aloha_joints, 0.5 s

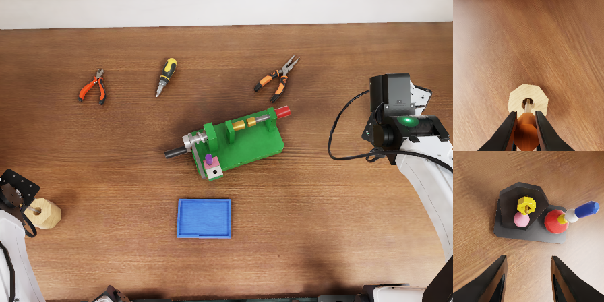R joints 1 88 64 -42 31 25, 353 -330 159, 36 -50 -78, -55 -79 26, 35. L joints 37 72 54 -44 -10 -21, 223 457 160, 26 41 -87, 86 -51 2, 14. Camera 39 34 883, 36 0 -93, -2 -100 -1
[0.646, 1.260, 0.936, -0.763, -0.177, -0.358, 0.15, 0.025, 1.530, 1.111, -0.735, 0.533, 0.430, 0.37]

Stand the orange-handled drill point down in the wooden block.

[0.646, 1.261, 0.936, -0.763, -0.177, -0.358, 0.47, 0.025, 1.530, 1.111, -0.735, 0.533, 0.430, 0.38]
